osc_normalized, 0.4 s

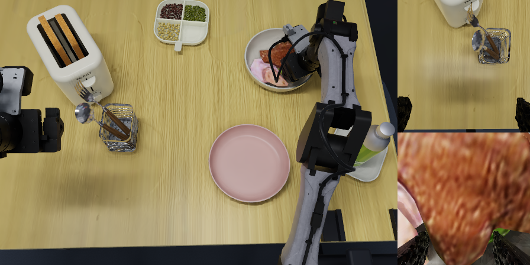R 549 -303 27, 25 12 -96, 42 -91 0, 59. L 276 249 308, 45 -2 -89, -2 -100 1, 94. Camera 40 -28 873, 36 -1 -93, -2 -100 0

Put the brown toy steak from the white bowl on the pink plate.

[-0.001, 0.002, -0.005, 0.000, 0.000, 0.000, -0.25, 0.000, 0.000, 0.000, 0.000, 0.000, 0.000, -1.00]
